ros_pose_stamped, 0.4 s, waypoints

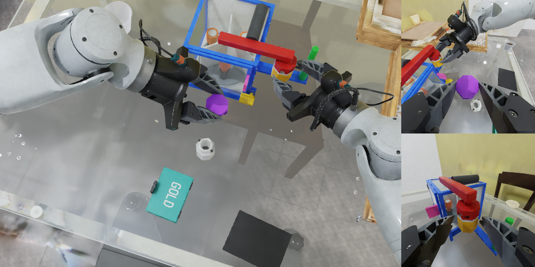R 539 -98 134, 57 75 -33, 80 -60 1, 56. L 404 16 189, 14 -75 -65, -98 -19 0, 40. Camera 123 -42 834, 32 10 -94, 30 -95 0
right_pose: {position: {x: 0.5386, y: -0.0984, z: 0.1344}, orientation: {x: -0.729, y: -0.366, z: -0.519, w: 0.255}}
right_gripper: {position: 0.0558}
left_pose: {position: {x: 0.4038, y: 0.0162, z: 0.1890}, orientation: {x: 0.701, y: -0.576, z: 0.323, w: 0.268}}
left_gripper: {position: 0.0398}

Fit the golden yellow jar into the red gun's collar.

right_pose: {position: {x: 0.5053, y: -0.1216, z: 0.1575}, orientation: {x: -0.730, y: -0.367, z: -0.517, w: 0.255}}
right_gripper: {position: 0.0559}
left_pose: {position: {x: 0.4037, y: 0.0161, z: 0.1892}, orientation: {x: 0.701, y: -0.576, z: 0.324, w: 0.268}}
left_gripper: {position: 0.0000}
